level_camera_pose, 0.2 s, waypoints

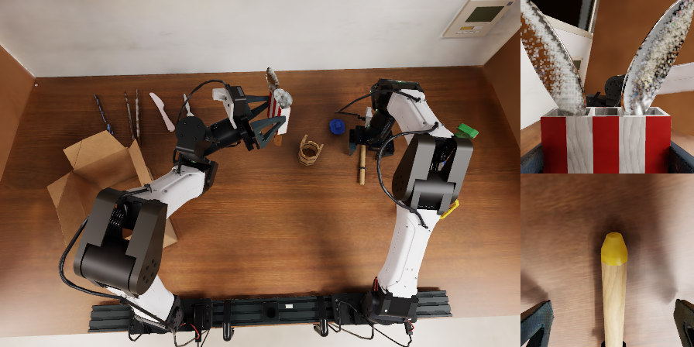R 321 777 367, -1 98 -19, 99 -2 -17, 78. L 33 513 349, 91 -17 38, 33 -24 -91, 66. Camera 793, 0 93 36, 100 0 0
R580694342499598481599498483078 L508628337591483538533476409066

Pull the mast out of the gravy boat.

R580693343497598482599500483093 L502626330593492536535484408060
